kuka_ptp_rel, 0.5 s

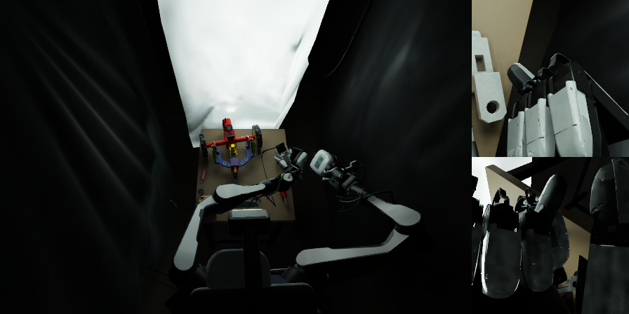R joints -48 -30 54 -15 19 -80, 437 -364 101, 0 -1 -100, -84 -54 1, 27, tips 49 96 61, 51 44 66, 27 74 -2, 39 71 -18, 48 69 -36. L joints 22 -138 119 85 25 51, 551 -194 26, 51 35 -78, 49 -87 -7, 38, tips 32 -111 65, 36 -39 73, 25 -74 9, 40 -72 -4, 57 -69 -15. Camera -100 38 1163, 49 -1 -87, 1 -100 1

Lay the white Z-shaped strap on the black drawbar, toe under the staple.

R: GRIP(31.9)
L: PTP_REL {A1 1.16, A2 -1.91, A3 3.71, A4 2.67, A5 -1.90, A6 -2.51}
L: GRIP(35.8)
